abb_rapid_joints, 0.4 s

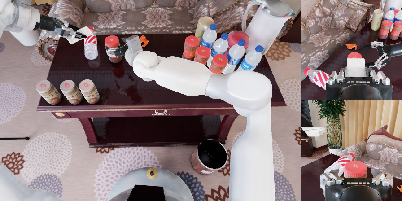R joints 34 82 -80 70 109 -2 18, 739 211 135, 72 60 -34, 64 -77 0, 88. L joints 109 51 -49 -57 -102 13 59, 683 317 233, 47 -56 -68, -77 -64 0, 50. Camera 74 -1 764, 49 3 -87, 5 -100 0
T_ROB_R: MoveAbsJ [33.7,81.7,-80.5,69.9,109.1,-1.8,17.6], vmax, fine, tool0;
T_ROB_R: g_MoveTo 87.7;
T_ROB_L: MoveAbsJ [109.5,51.1,-48.6,-57.4,-102.4,12.7,58.7], vmax, fine, tool0;
T_ROB_L: g_MoveTo 49.7;

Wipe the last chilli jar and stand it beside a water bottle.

T_ROB_R: MoveAbsJ [31.0,83.7,-77.9,65.1,106.4,-3.8,16.5], vmax, fine, tool0;
T_ROB_R: g_MoveTo 87.9;
T_ROB_L: g_MoveTo 6.7;
